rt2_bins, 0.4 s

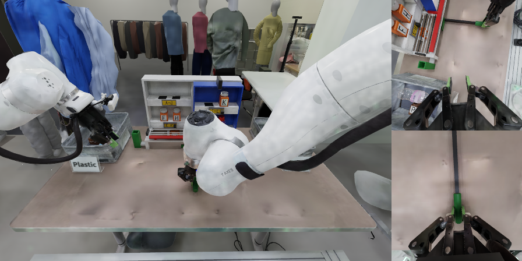R 385 -3 21, 21 1 -98, 2 -100 -1, 21. L 468 309 160, 13 -45 -88, -96 -27 0, 42. Camera -58 15 561, 83 -3 -55, -2 -100 2

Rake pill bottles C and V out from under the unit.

0 173 129 129 128 128 128 255 128 128 128 128 128 128 132
